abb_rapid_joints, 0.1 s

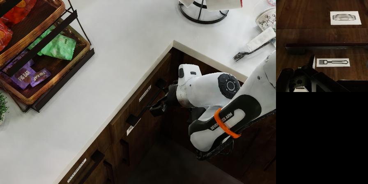R joints -23 40 22 -129 -31 201 -10, 637 99 -75, 53 32 -79, -51 86 1, 88. Camera 79 403 920, 51 -21 -83, -39 -92 0
MoveAbsJ [-23.4,40.3,21.7,-128.8,-31.1,200.8,-9.5], vmax, fine, tool0;
g_MoveTo 87.6;

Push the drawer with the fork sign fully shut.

MoveAbsJ [-24.5,42.0,22.6,-127.1,-32.2,201.7,-10.8], vmax, fine, tool0;
